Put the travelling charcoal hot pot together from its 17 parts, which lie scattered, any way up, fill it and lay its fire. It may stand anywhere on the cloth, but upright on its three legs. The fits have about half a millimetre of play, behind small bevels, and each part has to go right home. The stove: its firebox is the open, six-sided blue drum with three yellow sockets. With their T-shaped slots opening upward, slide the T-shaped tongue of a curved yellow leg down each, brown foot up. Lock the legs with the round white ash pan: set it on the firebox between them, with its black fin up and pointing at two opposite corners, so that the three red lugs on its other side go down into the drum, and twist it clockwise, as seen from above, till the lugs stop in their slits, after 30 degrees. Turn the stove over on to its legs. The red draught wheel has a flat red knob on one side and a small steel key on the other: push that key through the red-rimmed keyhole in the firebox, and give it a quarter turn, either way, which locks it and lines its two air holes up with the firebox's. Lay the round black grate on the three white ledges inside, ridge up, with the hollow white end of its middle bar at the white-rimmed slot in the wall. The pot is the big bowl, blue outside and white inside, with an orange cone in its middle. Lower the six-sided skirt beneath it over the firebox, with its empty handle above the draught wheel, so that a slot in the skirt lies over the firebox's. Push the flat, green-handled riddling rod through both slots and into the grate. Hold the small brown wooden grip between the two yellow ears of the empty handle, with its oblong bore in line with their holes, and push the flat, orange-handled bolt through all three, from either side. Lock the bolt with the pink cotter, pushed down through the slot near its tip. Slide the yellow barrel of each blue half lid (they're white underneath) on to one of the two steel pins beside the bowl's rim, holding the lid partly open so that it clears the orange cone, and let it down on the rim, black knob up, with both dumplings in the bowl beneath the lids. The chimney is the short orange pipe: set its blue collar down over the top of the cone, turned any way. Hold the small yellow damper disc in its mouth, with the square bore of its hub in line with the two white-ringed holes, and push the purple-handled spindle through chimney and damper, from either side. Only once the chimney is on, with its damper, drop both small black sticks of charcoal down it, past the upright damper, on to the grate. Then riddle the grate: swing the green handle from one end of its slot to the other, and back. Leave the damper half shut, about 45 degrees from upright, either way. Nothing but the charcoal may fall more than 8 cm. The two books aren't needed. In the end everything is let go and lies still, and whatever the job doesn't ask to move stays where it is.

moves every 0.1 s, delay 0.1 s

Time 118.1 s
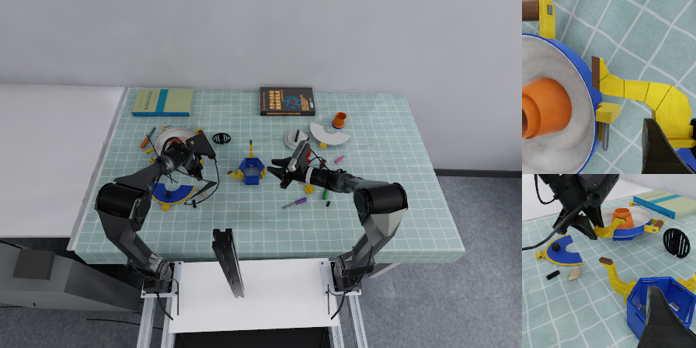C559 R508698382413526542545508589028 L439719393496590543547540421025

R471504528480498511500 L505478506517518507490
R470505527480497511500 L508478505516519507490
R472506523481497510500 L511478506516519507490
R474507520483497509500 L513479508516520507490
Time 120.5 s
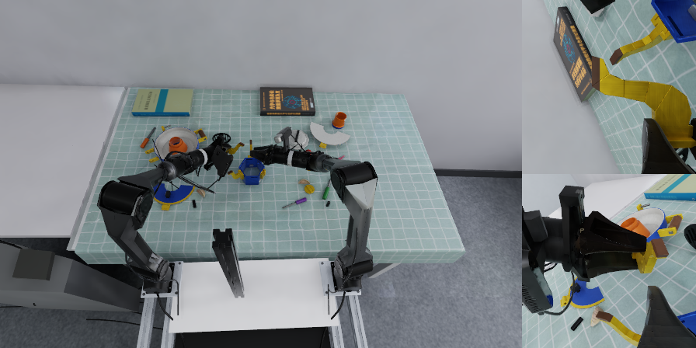C559 R493702398407522531538549579028 L471708404551555567455583466025

R497499499 L509499499501505499490
R497499499 L506498500501503499490
R497499499 L505497501
R497499499 L504497502
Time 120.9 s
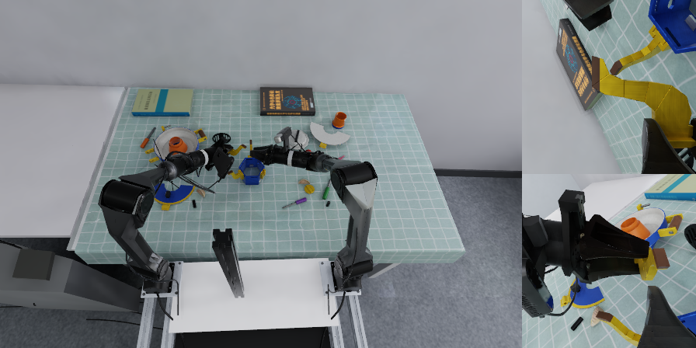C559 R493702398407522531538549579028 L473708403553554565453583469025

R496499499 L504497502
R497500499 L503497502
R498500499 L503498502
L503498502
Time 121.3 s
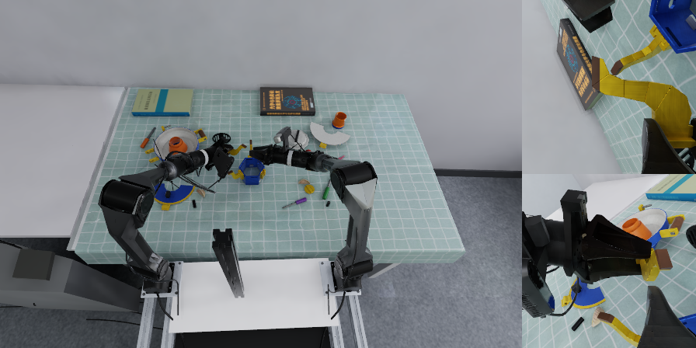C559 R492702397407521530537549579028 L473708403553554565453583469025

L504498502
L504498501
L503498502
L503498502
L503498502
L504497501
L503497502
L503498502
R498501500 L503498502
R496502500 L504497501
R491503501500499501500 L504498501
R488504503501499502500 L503498502
R486504504 L503497502
R485503505502500502500 L503497502
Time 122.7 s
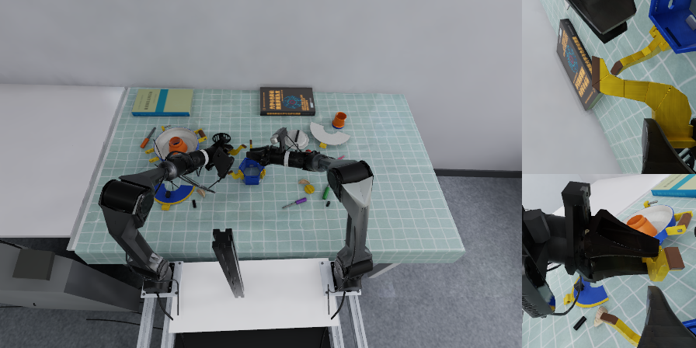C559 R489703397406521528534549580028 L473708403553554565453583469025

R485502506 L503497502
R487501507 L503498502
R492500506 L504497501
R494501506 L504498501
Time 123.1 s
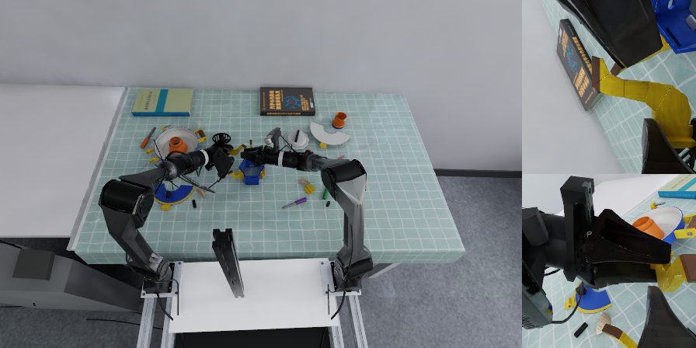C559 R484704398405519526532548581028 L473708403553554565453583469025

R495502507 L503498502
R495503507 L503498502
R495503507 L503497502
R494503507 L503498502
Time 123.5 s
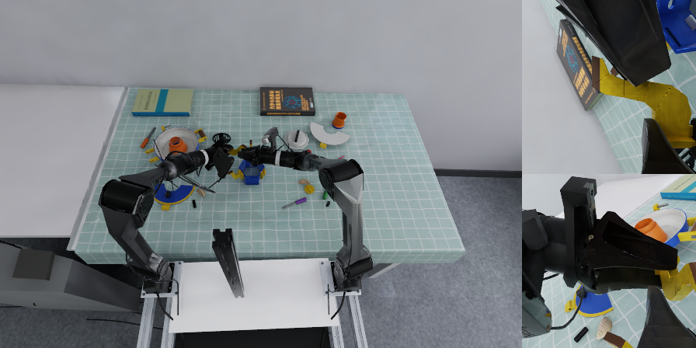C559 R481704398405518526531548582028 L473708403553554565453583469025

R496503507 L503497502
R498502507 L504497501
R499502507 L504498501
R500502506 L503498502
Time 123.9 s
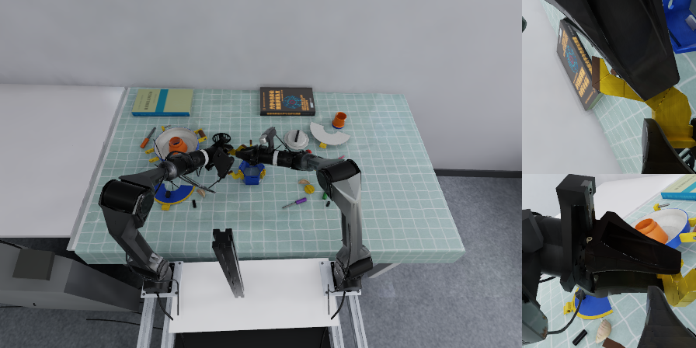C559 R480705399405518526532548582028 L473708403553554565453583469025

R500502505 L503497502
R501502505 L503497502
R502501505 L503497502
R502501505 L503497502
R502501505 L503497502
R502501505 L504497502
R502502505 L504498501
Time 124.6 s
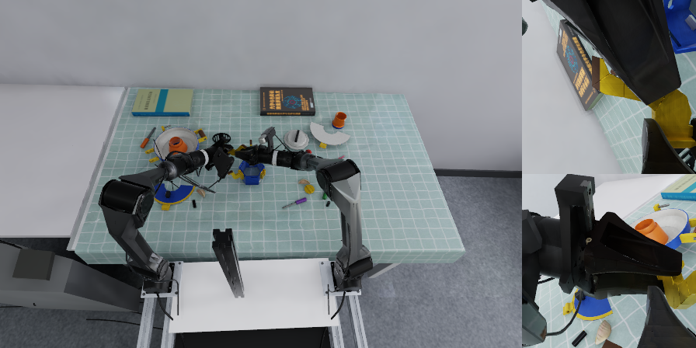C559 R479705399405518526532548582028 L473708403554554565453583470025

R502501504 L503498501
R501500503 L502499501
R501500502 L502499501
R501500502 L502499501
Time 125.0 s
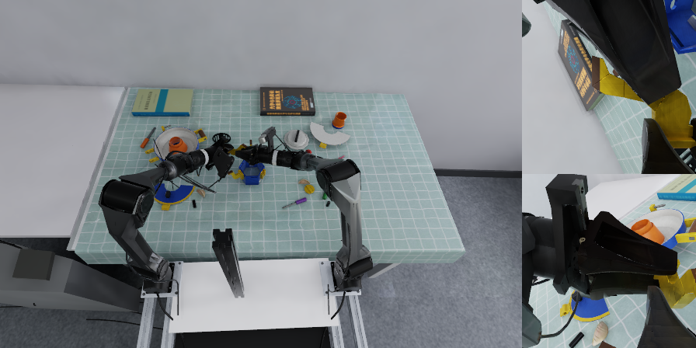C559 R479705400406519528533548581028 L473708403554554565453583470025

L502499501
L502499501
L502499501
L502499501
L502499501
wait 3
R500500500500499501472
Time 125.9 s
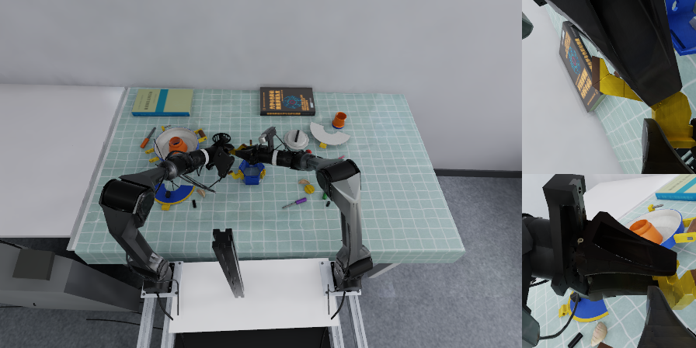C559 R480705400406519528534548581028 L474708403555554564454583470025

R500500500500499501472
R500500500500500501487
R499499498500499501492
R499499498500499501492
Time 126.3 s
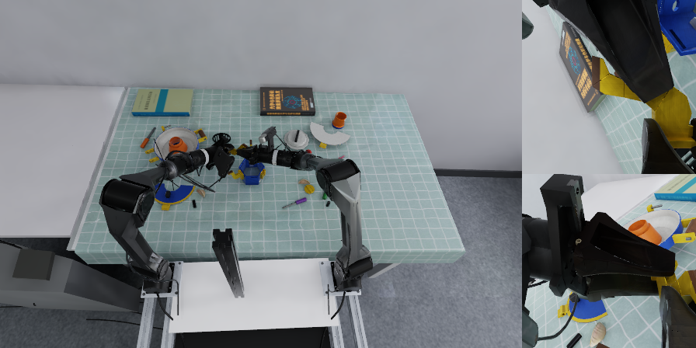C559 R480706400406519528534548581009 L474708403555553565454583470025

R500499499500499501492
hold
hold
R499499498
R499499498
R499499498
R499499498
R499499498
R499499498
R499499498
R499499498
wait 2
L500500500500500500514
L500500500500500500514
L500500500500500500511
hold
R501502502
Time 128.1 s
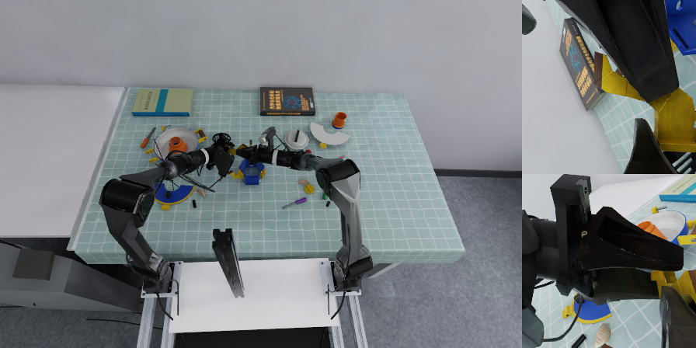C559 R479705400405517527532549581009 L474707404555553565456584468037

R501502502
R501502501
R501502501
R501502501
R501502501 L498499497
R501502502 L497497496
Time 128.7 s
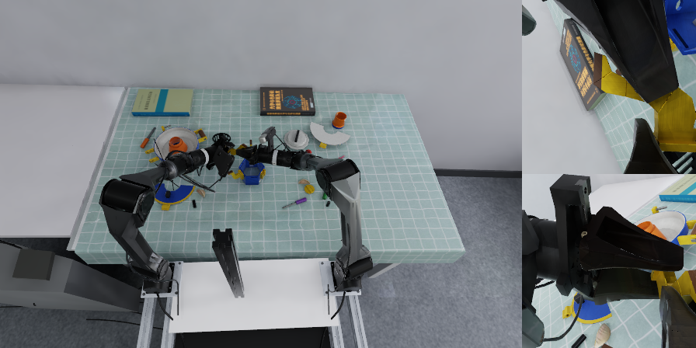C559 R479705400405517527532549581009 L474707403555553565455584469037

R501502501 L493493490
R501502501 L489489485
R501502501 L486488482
R501502501 L486489481
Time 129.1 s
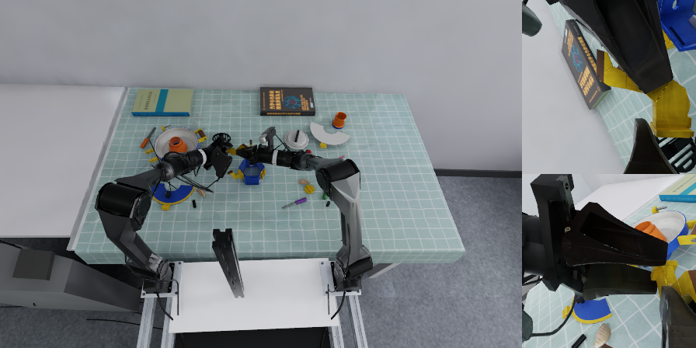C559 R479705400405517527532549581009 L471705401555553565454584470037

R501502501 L489492484
R501502501 L492495487
L495498491
L497500494
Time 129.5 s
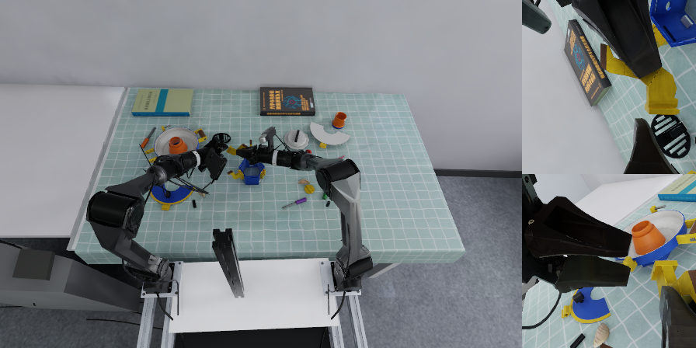C559 R479705400405518527533549581009 L468702397555553565454584471037

L498501495
L499501496
L499501496
L499501496
L499501497
L499501497
L499501497
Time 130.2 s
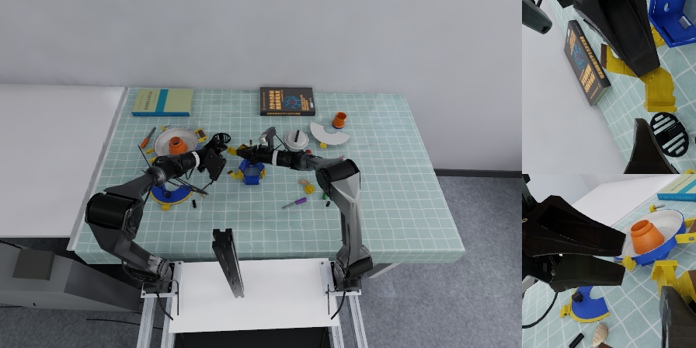C559 R479705400406518527533548581009 L468701397555553565454584470037

L499501498
L499501498
L499501498
L499501498
L498501498
L499501498
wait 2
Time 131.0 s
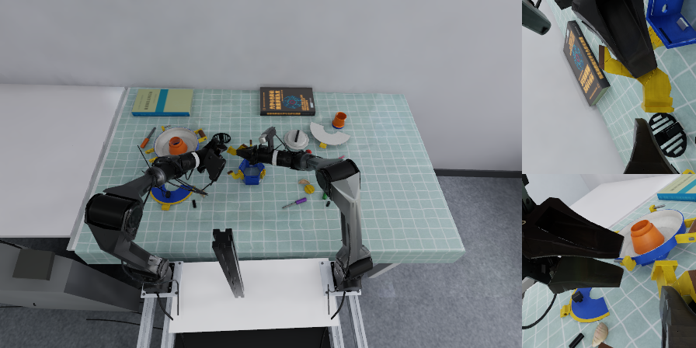C559 R479705400406518527533548581009 L468702396555553565454584470037

hold
R503500499501500498492 L500500496498499498500
R507500498502501496492 L501499492497499497500
R517501494506501491492 L503498483494497493500
R527501492509501488492 L504497475492497490500
R536503489512501484492 L505498467489496487500
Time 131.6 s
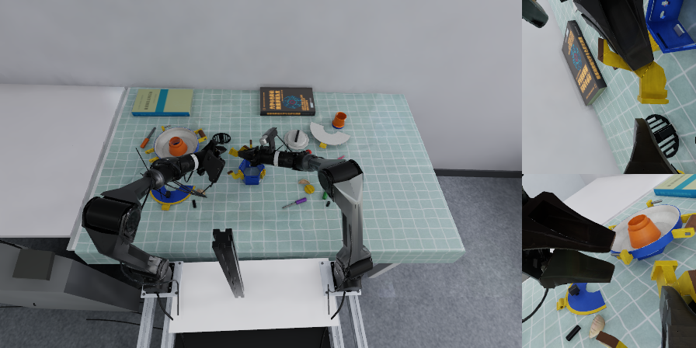C559 R482706398407523528536544582009 L467701393555553564459584465037

R540505487513502482492 L508498462487496485500
R528504490509501487492 L507499472490497490500
R527505489509500487492 L507500472490497490500
R531506486510500485492 L506501469489497489500
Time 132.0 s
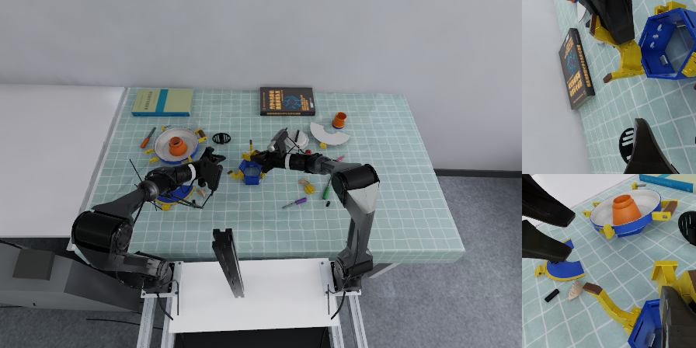C559 R493706394412535533543527586009 L468700382559553561473584453037

R526506488508500488492 L505501474491498490500
R528507488509500487492 L508503474489498489500
R531509486509500486492 L510504472488497488500
R529513486508500487492 L515507475485496485500
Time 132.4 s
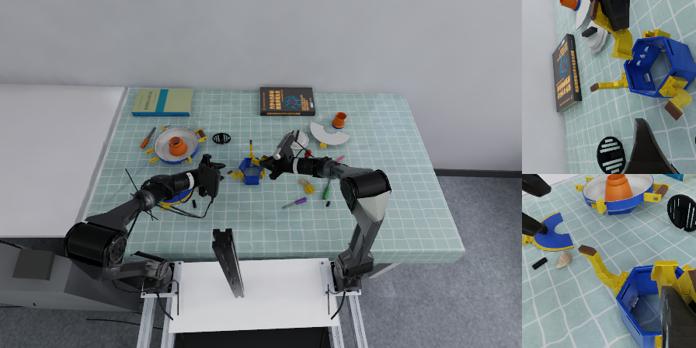C559 R502708389418544536545512588009 L469701374562553558484581443037

R523515489506500490492 L520508481484495484500
R513515494504500494492 L525511491484494484500
R506514498502500497492 L527514498483493484500
R503510501 L526520501483493486500
